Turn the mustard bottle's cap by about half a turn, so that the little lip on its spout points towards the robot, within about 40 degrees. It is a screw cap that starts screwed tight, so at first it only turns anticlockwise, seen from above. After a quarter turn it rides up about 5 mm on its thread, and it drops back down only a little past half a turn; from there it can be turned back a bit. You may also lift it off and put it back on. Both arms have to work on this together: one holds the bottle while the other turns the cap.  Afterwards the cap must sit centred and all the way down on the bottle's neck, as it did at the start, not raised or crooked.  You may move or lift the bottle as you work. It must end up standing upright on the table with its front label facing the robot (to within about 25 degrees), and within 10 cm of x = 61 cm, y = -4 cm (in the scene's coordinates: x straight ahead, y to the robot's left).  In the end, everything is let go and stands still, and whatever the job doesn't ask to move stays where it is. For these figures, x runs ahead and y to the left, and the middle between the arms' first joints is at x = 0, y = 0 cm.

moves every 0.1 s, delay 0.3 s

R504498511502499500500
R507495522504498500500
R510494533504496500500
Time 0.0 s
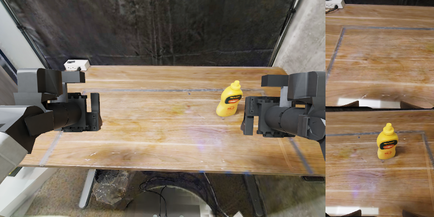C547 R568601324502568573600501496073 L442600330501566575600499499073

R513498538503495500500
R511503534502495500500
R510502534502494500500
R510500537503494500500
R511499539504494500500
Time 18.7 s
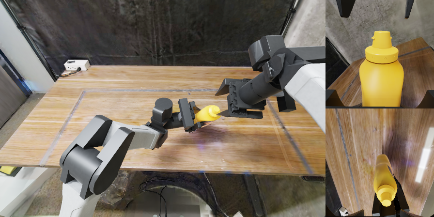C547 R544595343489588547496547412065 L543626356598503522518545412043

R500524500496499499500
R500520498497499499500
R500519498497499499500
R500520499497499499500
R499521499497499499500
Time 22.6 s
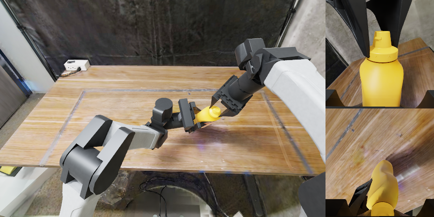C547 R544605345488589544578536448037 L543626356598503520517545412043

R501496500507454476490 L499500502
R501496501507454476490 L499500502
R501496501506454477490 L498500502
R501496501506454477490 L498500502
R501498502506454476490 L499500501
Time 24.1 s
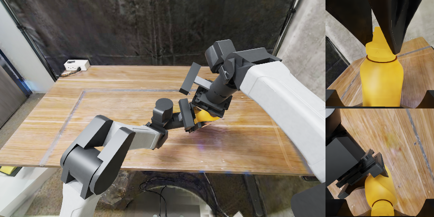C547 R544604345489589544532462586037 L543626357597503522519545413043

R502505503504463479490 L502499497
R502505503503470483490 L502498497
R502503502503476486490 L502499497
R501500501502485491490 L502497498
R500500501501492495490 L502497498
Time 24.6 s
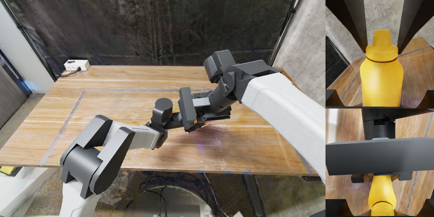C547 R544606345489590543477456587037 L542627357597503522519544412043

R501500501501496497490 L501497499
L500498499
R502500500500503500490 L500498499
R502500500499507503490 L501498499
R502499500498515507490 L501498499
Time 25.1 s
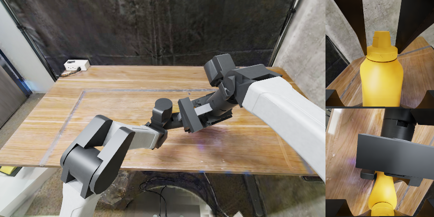C547 R544606346489590543463456582037 L542627357597503522519544412043

R501499500497521510490 L501498499
R500498500496529514490 L500498500
R500498501496534517490
R500498501496535517490
R500497501496533516490
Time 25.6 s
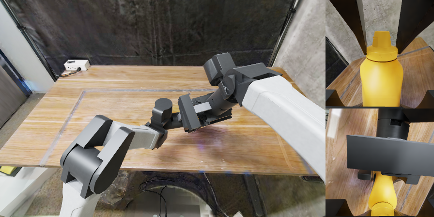C547 R544606345489590543477456587037 L542627356598503521518544412043

R501497501497528514490
R501497501498524512490 L499499502
R501497501499517509490 L499499502
R501497502499511506490 L499500502
R501497502499507504490 L499499502
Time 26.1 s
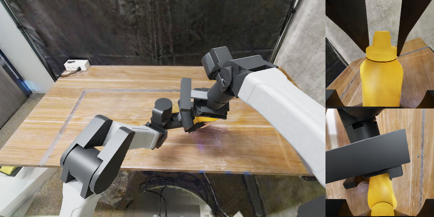C547 R544606345489590543514459590037 L542626356598503520517544412043

R501497502499506503490 L499499502
R500497502500505503490 L499499502
R500497502500504503490 L499499502
R500497502500503502490 L499499502
R500497502 L499499502
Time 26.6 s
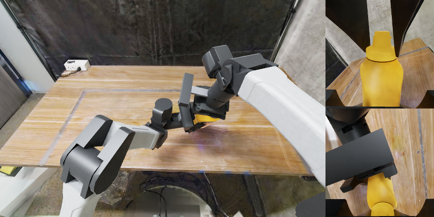C547 R544605344490590543522460589037 L543626356598503520517544412043

R500497502
R500497501
R500497501
R500498501
hold
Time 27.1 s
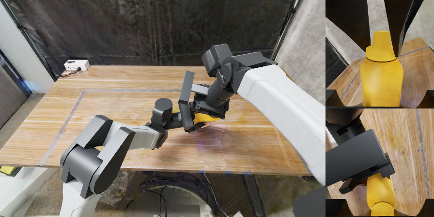C547 R544605345489590543525461589037 L543626356598503521518544412043

hold
hold
R500499500500500500524
R500498500500500500524
R500498500500500500518
R499498501
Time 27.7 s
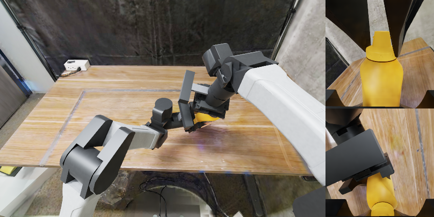C547 R544605345489590543525461588042 L543626356598503521518545412043

R500492497 L500502499
R501486493 L500502499
R504476487 L500502499
R506468483 L500503499
R515470477503499501500 L500502499
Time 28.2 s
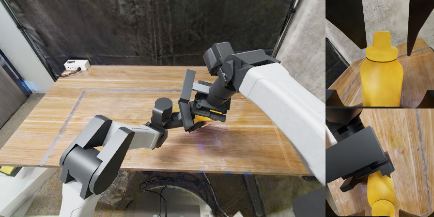C547 R545603344490590541526462589060 L543626356598502521518545412043

R523471474505499501500 L500502499
R521477476505499501500 L500502499
R522486471 L494503509494502499490
R523495468499497500500 L488505520488504498490
R520500473498497500500 L488506520488504498490
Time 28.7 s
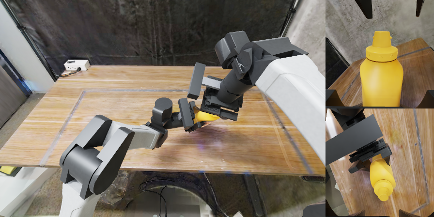C547 R551593337491589544528460587060 L543626356598502521518545412043

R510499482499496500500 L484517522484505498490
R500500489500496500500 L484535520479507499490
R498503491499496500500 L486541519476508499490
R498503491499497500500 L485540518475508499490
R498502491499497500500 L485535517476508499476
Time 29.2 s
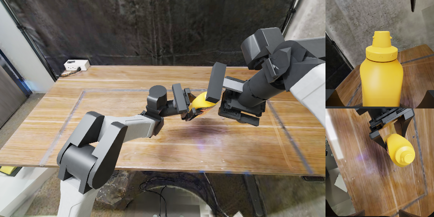C547 R558591331491589544528460587060 L539617366598498519518539410043

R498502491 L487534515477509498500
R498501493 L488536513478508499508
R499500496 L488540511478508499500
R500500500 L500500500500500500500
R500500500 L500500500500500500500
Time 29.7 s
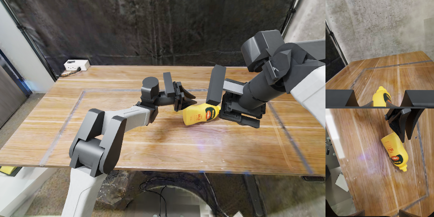C547 R558592329490590543526461588060 L533619376599496513513521403019

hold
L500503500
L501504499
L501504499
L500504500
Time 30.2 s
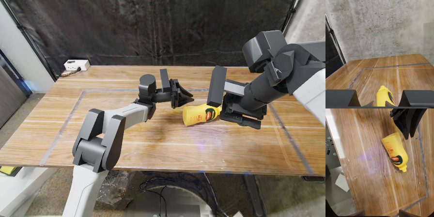C547 R558592329490590543525461588060 L532619378599496512512518402019

L501504499
L501504499
L500504499
L495505497497499503540
L491506495495499505540
L487505494495498506540
L485502493497498507519
L483503493497497507505
L481505495497496507500
L480509497496496507500
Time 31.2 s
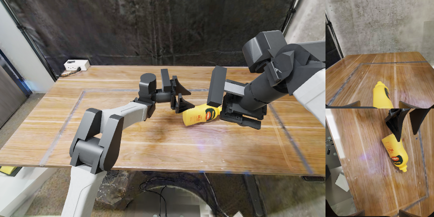C547 R558592329490590543525461588060 L531620376599503512511510401075

L480511498496495508500
L480513498496495508500
L481513499497495508500
L482514499496495508500
L483516499496495509500
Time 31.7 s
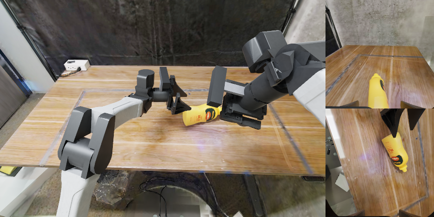C547 R558592329490590543525461588060 L526621373598514514513503401074

L484517500496495509500
L484516502497495509500
L486515504497495509500
L488512506499495509500
L491508509500495507500
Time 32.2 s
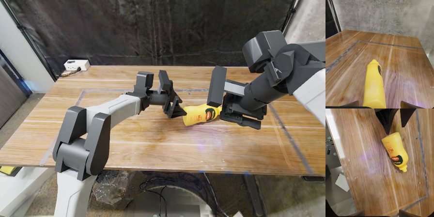C547 R558592329490590543525461588060 L521628370595527514517494402074

L492508509501496506500
L494510507500497505500
L495514506499497505500
L496516506498497505500
L497519505497497505500
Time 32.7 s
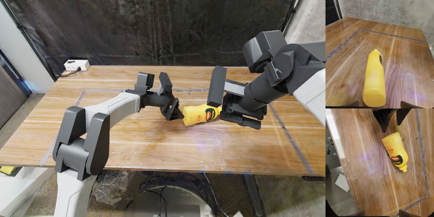C547 R558592329490590543525461588060 L519631370592535517521492402074

L497522505497498505500
L497523504497498504500
L498524503497498503500
L498525502497499503500
L498525502496499503500
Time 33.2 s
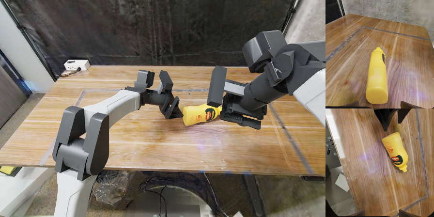C547 R558592329490590543525461588060 L518630371590538519523493403074

L498524502496499502500
L498524502496499502500
L498522501497499502500
L499515501
L499506500
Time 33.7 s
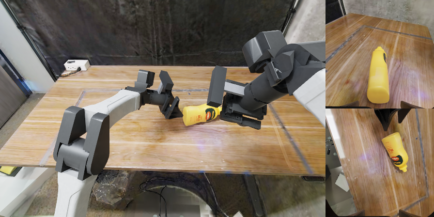C547 R558592329490590543525461588060 L518633371590540519524492403074

hold
hold
hold
L500501498
L499502498
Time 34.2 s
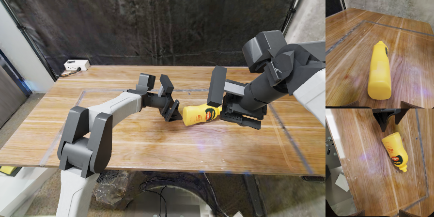C547 R558592329490590543525461588060 L517636372589541519525491403074

L510505501498501501500
L521508504
L530511507
L533510505
L526504504
L521500506
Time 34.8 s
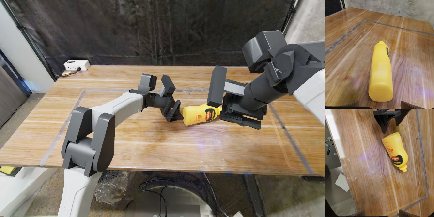C547 R558592329490590543525461588060 L521639373589542518524492403074

L517497509
L515497509
L513499508
L513498505
L513498504
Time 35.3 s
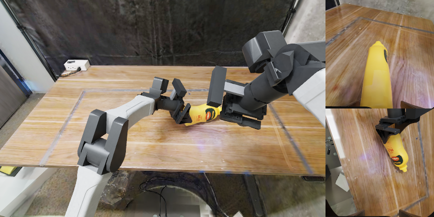C547 R558592329490590543525461588060 L529643374589543517523491403074

L513497504
L513497505
L512497505
L509496504
L507495503
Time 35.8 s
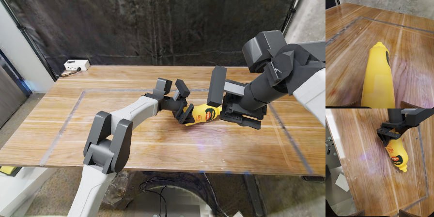C547 R558592329490590543525461588060 L532644374589543517523491403074

L506494502
L505494502
L505495502
L505495502
L504495501
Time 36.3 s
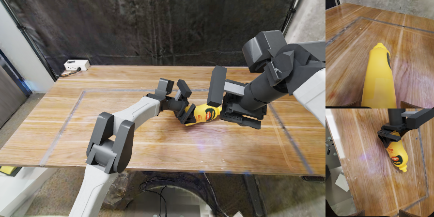C547 R558592329490590543525461588060 L534645375589543518523491403074

L503497500
hold
hold
hold
hold
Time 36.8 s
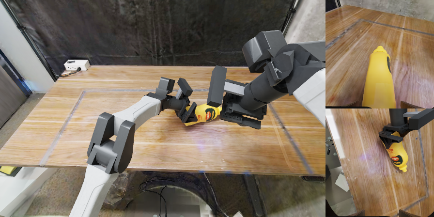C547 R558592329490590543525461588060 L535643376589542518524491403074

hold
hold
hold
R500500500500500500513 L500500500500500500460
R500500500500500500513 L500500500500500500460
R500500500500500500507 L500500500500500500461
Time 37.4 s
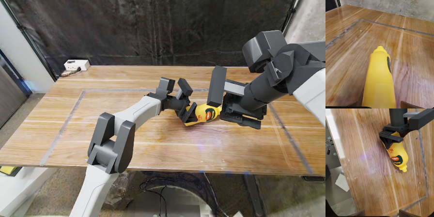C547 R558592329490590543525461588060 L535644376589542518524491403074

L500500500500500500473
L500500500500500500473
L500500500500500500473
hold
hold
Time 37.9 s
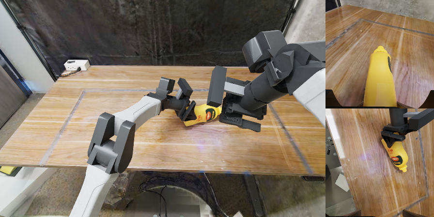C547 R558592329490590543525461588074 L535644376589542518524491403048

R501503506502506505500 L500493500499499498490
R502506512503512510500 L500486500497499495490
R503510516503517515500 L499477501495498491490
R504517514500519518500 L499468501494497488490
R502522514498519520500 L498468498490497486490
R500525513497519521500 L494471496487497486490
R499524513497519522500 L492474495485496487490
R499524512497518522500 L491474495485496487490
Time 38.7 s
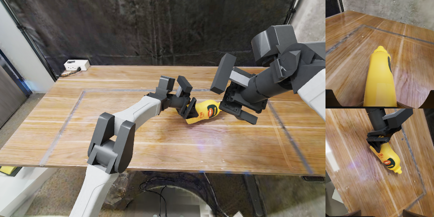C547 R560591337485583554546457578074 L538639377592534520526485405048

R499523513497518523500 L492474495485496487490
R499523513497517524500 L493473494485497488490
R499523514496517524500 L493473494485497488490
R498523513496516525500 L493474494486497488490
R497523514496515525500 L492478494485496489490
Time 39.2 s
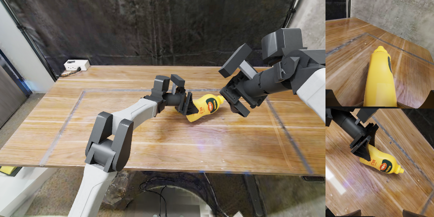C547 R562594346478574563572468562074 L537636379595524522530466411048

R497523513496514526500 L491479494484496489490
R497523514495514527500 L492478495484496489490
R497523514495513527500 L491478496484496488490
R496522513494512528500 L491480497484496488490
R496522512494511528500 L491483497483495489490
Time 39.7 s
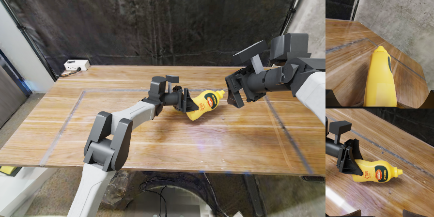C547 R563597355471564572588488546074 L537633379596515525529448420048

R495522512494510529500 L490486497482495489490
R495522512493509530500 L490489498481494488490
R494522511492508530500 L491489500480494488490
R494522511491507531500 L490491501479493488490
R493521509491505531500 L490494502479492488490
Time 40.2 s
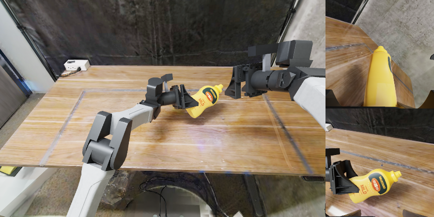C547 R564599365464550578593515533074 L536628379596505528524432431048

R493521508491504531500 L489499502478492488490
R492522506490502532500 L489500503478492488490
R491523505489501532500 L489500504478492488490
R490524503487500532500 L489502505478492488490
R490524501486498532500 L489504505478492488490
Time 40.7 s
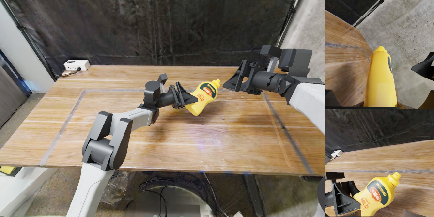C547 R564600373456538581586542528074 L536625379594498535518417447048

R489524500486497532500 L489505505478492488490
R489525498485495531500 L489507505478492488490
R487528495483493531500 L490508505478492488490
R487528493482492530500 L490507505478493488490
R486530490481491529500 L492508503483495492490
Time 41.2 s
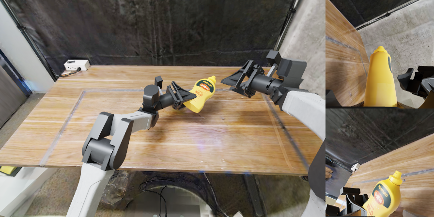C547 R562604379443521580564572526074 L534622381589492544507405470048

R485530488480490528500 L493508501489496495490
R486530486479489525500 L494509500494497498490
R487529486480489522500 L495509499496498499490
R489526486482490519500 L495508498497499499490
R491519488486493514500 L496508498
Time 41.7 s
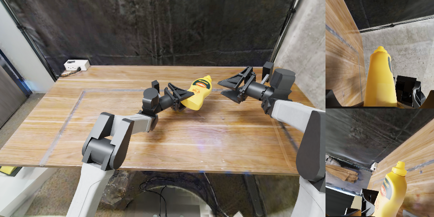C547 R557610380430511571536591522074 L533622383586492551499401486048

R492516488487494511500 L496507498
R492515489489494509500 L497504500
R493518490490494508500 L497501500
R493520491490494508500 L498499501
R493519491490495508500 L498499501
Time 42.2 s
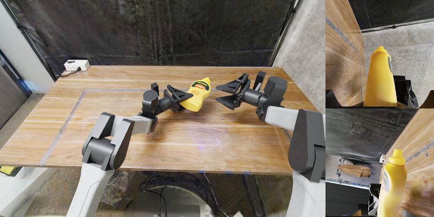C547 R555614379424507564521597514074 L533624382586493551498401489048

R494514492492496507500 L498499501
R495511493493497505500 L498498501
R496511493493498504500
R496512494494498503500
R496512494495498502500
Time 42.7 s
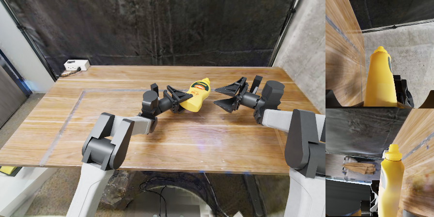C547 R554617378421505561514598510074 L532625382585493552498401489048

R496512494495498502500
R497511495496499502500
R497509496496499501500
R498506497
R498502499
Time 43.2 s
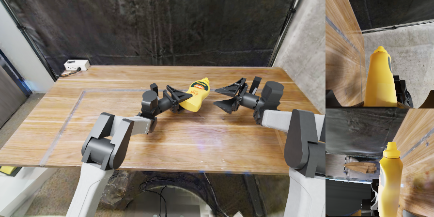C547 R554618377420505559512599507074 L532625382585493552498401489048

hold
hold
hold
hold
hold
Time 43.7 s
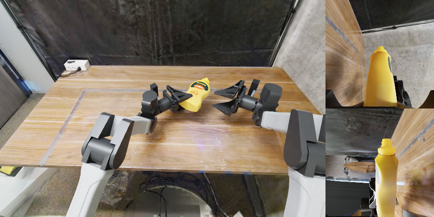C547 R553620376419506559511599504074 L532625382585493552498401489048

hold
R494504506501500501500
R487509513501499503500
R480511519500499504500
R477508524498500505500
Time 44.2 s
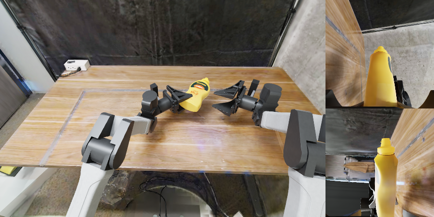C547 R553620376419506559511599505074 L532625382585493552498401489048

R477496526500501503500
R480486527502503502500
R487483523503504501500
R490486521502504501500
R493490520501504501500
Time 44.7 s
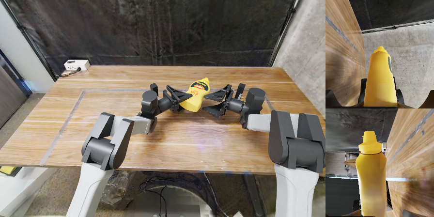C547 R542627381416504554507600504074 L532625382585493552498401489048

R493493519501504501500
R493492517501503501500
R495490514501503501500
R496489514501503501500
R496489514502503501500
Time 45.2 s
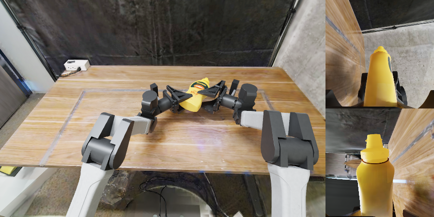C547 R537627385417504555508600504074 L532625382585493552498401489048

R496490515502503501500
R496491514502502501500
R498491512
R500490510501503501500
R502489509501503501500
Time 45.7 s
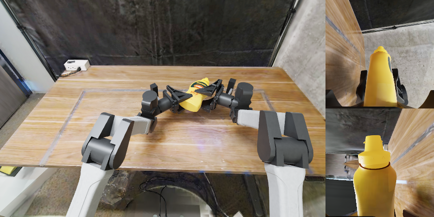C547 R535626388417504555508600505074 L532625382585493552498401489048

R502489509501503501500
R502489508501503501500
R502489509502503501500
R501490507
R501492505
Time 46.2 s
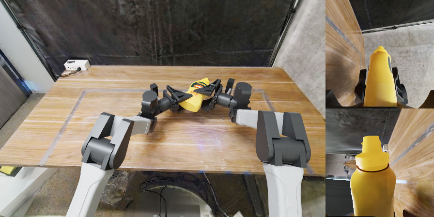C547 R534627388417504556508600504074 L532625382585493552498401489048

R500497502
hold
hold
hold
hold
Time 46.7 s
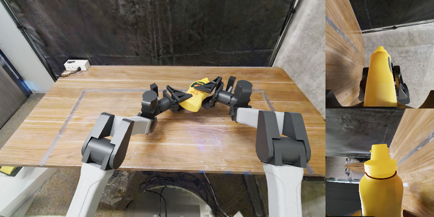C547 R535624390418503558507600505074 L532625382585493552498401489048

hold
R500501500500499500460
R500501500500499500460
R500501499500499500461
R500501499500500500477
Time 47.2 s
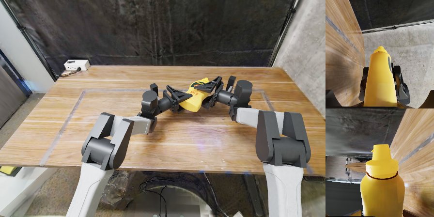C547 R535624390418502558507600506059 L532625382585493552498401489048

R500501499499500500477
R500501499499500500477
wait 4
L500500500500500500527
L500500500500500500527
L500500500500500500524
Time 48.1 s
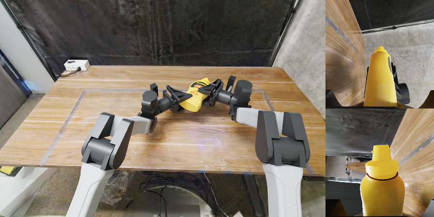C547 R535624390418502558507600506043 L532625382585493552498401489048

hold
hold
hold
hold
L492501496
